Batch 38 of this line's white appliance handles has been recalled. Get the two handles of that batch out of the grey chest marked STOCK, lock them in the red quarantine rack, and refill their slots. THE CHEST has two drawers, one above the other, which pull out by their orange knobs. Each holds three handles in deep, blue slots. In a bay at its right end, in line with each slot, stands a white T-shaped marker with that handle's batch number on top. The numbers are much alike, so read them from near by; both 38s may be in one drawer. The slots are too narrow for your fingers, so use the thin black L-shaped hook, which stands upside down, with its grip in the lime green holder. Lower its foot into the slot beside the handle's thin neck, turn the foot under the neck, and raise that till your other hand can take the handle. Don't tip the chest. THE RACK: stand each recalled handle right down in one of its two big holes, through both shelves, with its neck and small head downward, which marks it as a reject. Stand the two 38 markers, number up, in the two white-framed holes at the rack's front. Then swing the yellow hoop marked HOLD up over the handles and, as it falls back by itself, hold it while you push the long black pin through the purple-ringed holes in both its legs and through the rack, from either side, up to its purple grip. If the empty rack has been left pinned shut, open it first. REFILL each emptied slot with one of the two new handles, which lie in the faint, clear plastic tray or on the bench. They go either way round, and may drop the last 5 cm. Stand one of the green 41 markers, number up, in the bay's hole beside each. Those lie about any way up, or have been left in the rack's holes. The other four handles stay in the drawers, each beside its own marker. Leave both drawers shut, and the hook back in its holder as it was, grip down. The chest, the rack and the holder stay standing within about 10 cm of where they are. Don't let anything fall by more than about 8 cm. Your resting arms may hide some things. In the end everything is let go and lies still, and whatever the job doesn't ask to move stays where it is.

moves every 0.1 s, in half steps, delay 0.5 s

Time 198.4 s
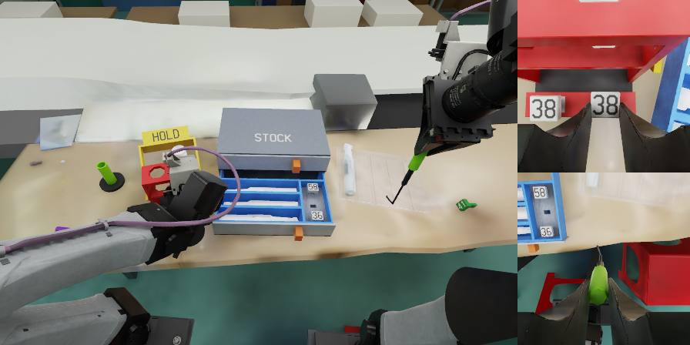C551 R574583331502587548600500495017 L465643337478558578597502526026

hold
L498502498500500502517
L498502498500500502517
L498502498500500502515
L502494504
L502492504
L504492504
L504492504
R481504516502490500490 L506470503509500491500
R464508529504478500490 L510448503517500487500
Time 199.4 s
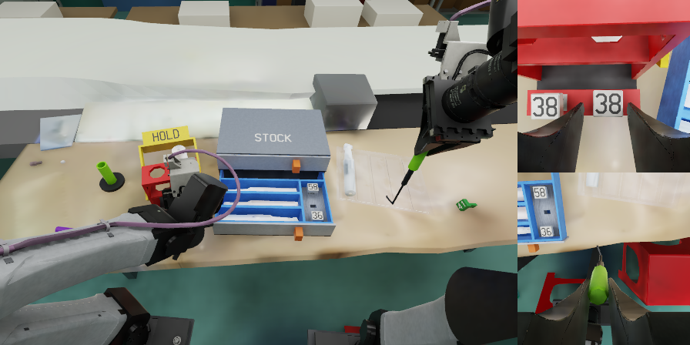C551 R574583331502588548600500495017 L464645336477559577597504525043

R451512538506470500490 L508422503519502484500
R447514539504468502490 L504408506515500487500
R445514539504468502490 L507396511513502489500
R460512531502476502490 L513414517513502489500
R458516530502476504490 L496422500505506492500
R451518532502474504490 L476428482496508498500
R439520535502468504490 L472414476496512498500
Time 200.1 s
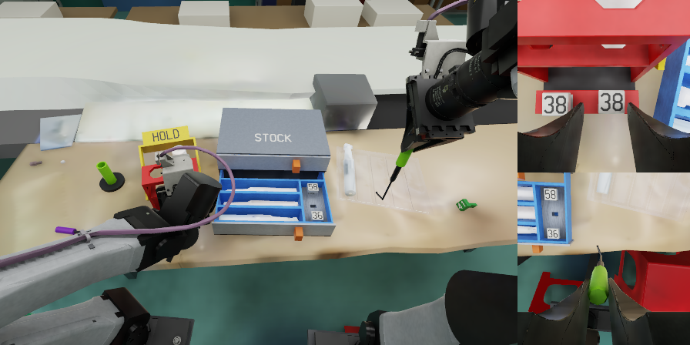C551 R567584335497586550600499508017 L463638335479556580597500525043

R433520534502466504490 L478406480498516496500
R431524534502464504490 L478408480494520499500
R430522530502466504490 L480414480494520499500
R430522526502466504490 L481410488496524498500
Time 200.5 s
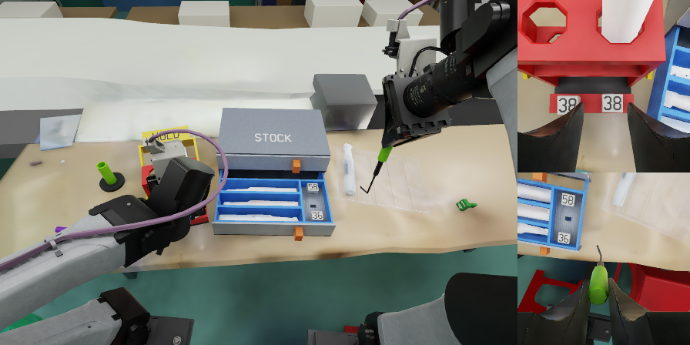C551 R561585338491585552598499520017 L461628334479556581597499525043

R428522522504466504490 L481408494496524498500
R427522520504466504490 L482408500498526500500
R425524516502466502490 L487406509500528500500
R423522514502466504490 L487412517498530502500
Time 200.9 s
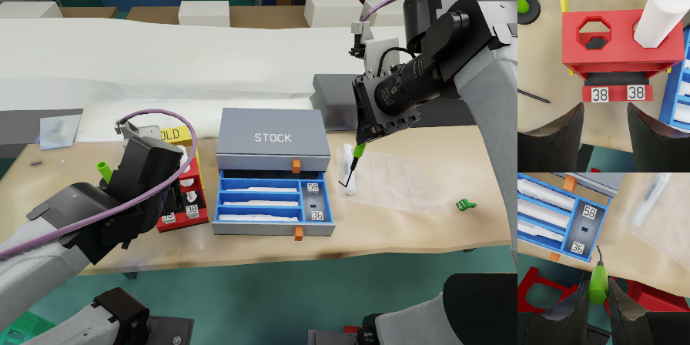C551 R551587342481584551593498537017 L454616329480560578597503523043

R423524512502466504490 L490416523498532502500
R424524508502466504490 L492416527502532502500
R422524504502466504490 L495412531504532502500
R422524502502466504490 L495410535506532501500
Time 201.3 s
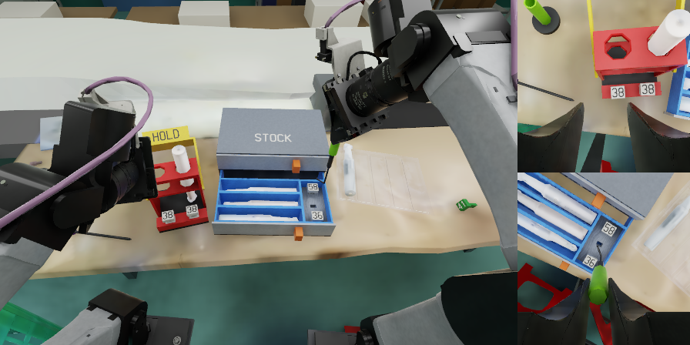C551 R539589344471582550585497553017 L446602328483561577598504519043

R444520505500476502490 L502434526506528500500
R440522499500474502490 L506444520506526500500
R428522498502470504490 L507450515506522500500
R423524494502468504490 L503442518508520499500
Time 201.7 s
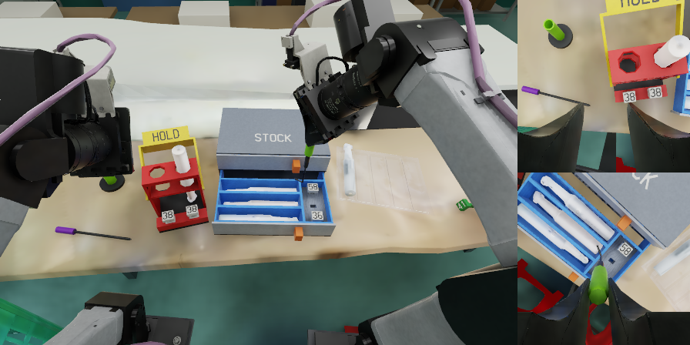C551 R527592345462580547574496567017 L441590331486563577599507512043

R421526489500466504490 L509456509508516499500
R420526485502466504490 L512472505508514497500
R420524483502466506490 L514480501506510496500
R437534485500472504490 L512480501506508496500
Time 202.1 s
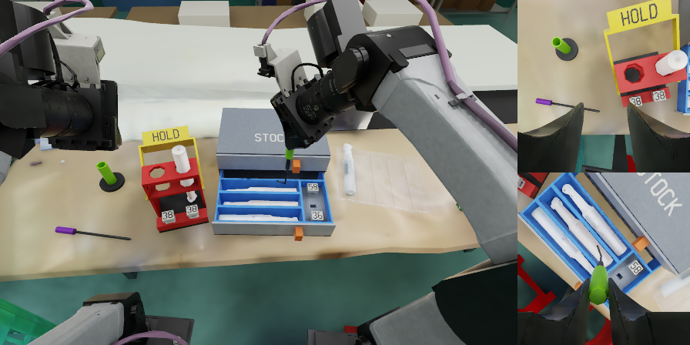C551 R517594344455578543564495577017 L438583336491564576600509504043

R453540490498478502490 L512480501506506496500
R463544493498484502490 L510480501506506498500
R470538497498488502490 L510484499506506498500
R478528496498490502490 L506490500
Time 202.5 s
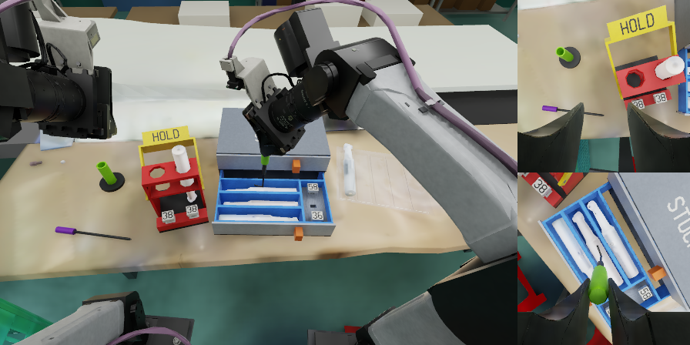C551 R505596341447576536549493587017 L437579337494563577600510500043

R484522499498492502490 L504494500
R486522501498494502490 L502494498
R488522501
R488522501
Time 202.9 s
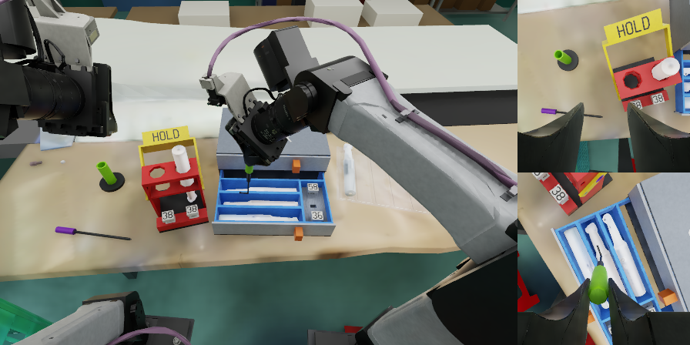C551 R498601339442575532540492591017 L438577338496562578600509498043

R490522501
R490516501
R490510501
R490502501
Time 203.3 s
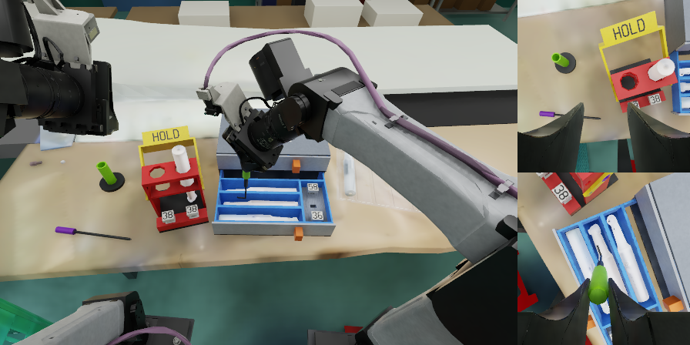C551 R497605338442576530538492592017 L438576338498561579600508496043

R490502501
R490500501
R490500501
R492500501
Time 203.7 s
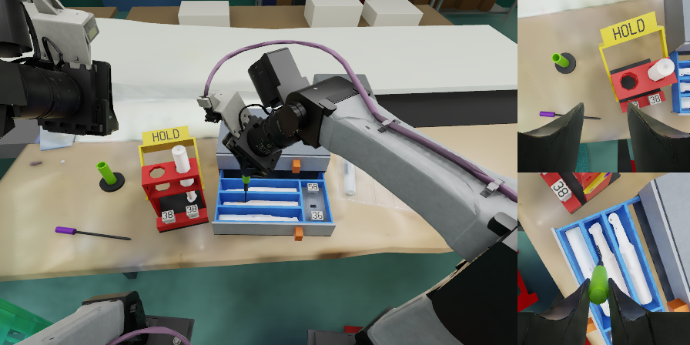C551 R497608338442576529538493592017 L438576337498561579600508496043

R494502500
R496502500
R498504502
R500504502
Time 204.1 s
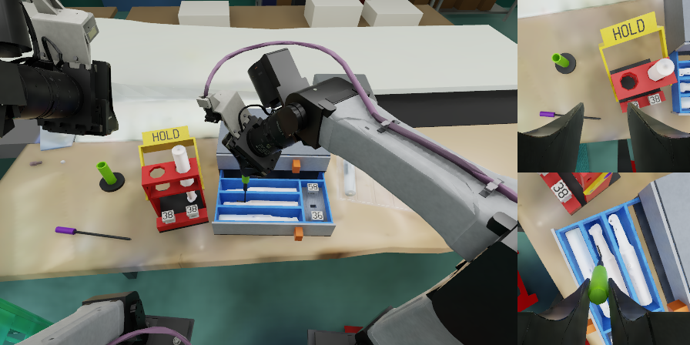C551 R496608338442576529537493593017 L438576337498561579600508496043

R500504502
hold
hold
hold
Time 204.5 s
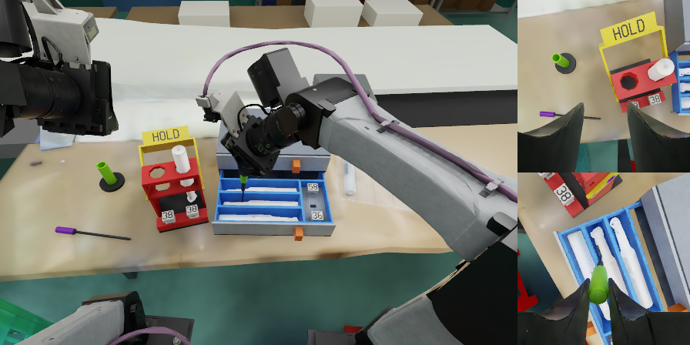C551 R496608338440575529536493593017 L438576337498561579600508496043

hold
hold
R500506502
R500512500496498498490
R500520498494498497490
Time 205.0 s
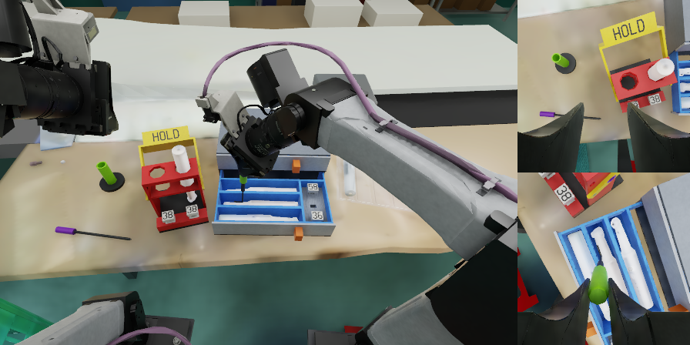C551 R496608338440575528536494593017 L438576337498561579600508496043

R500522498492496497490
R500520500494498497490
R500520500494498497490
R500520502494500497490
R500520502494500497490
R500520502494500497490
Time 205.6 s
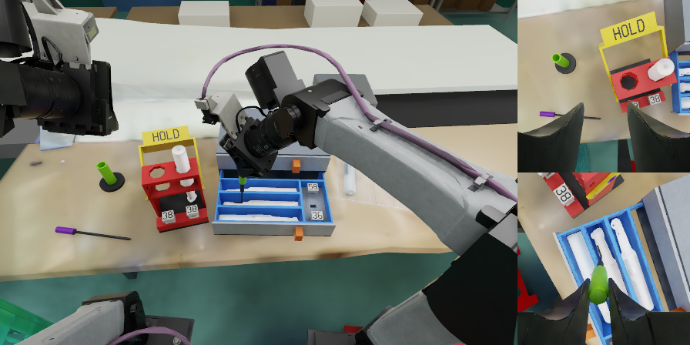C551 R495610339441576527535494593017 L438576337498561579600508496043

R500518504
R498518504496500498490
R498518504
R500514502496500498490
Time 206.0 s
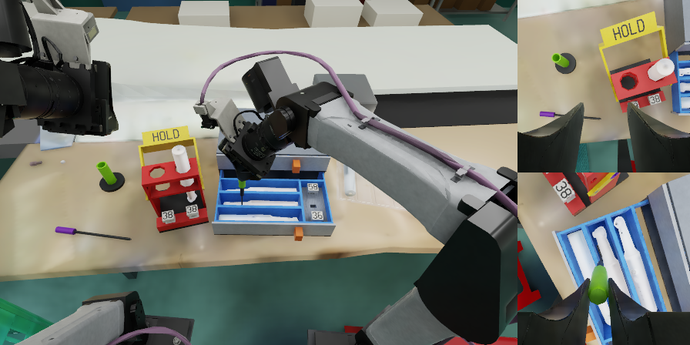C551 R494613339442578524534497594017 L438576337498561579600508496043

R502516502
R500516502496500496490
R500514502
R500514504
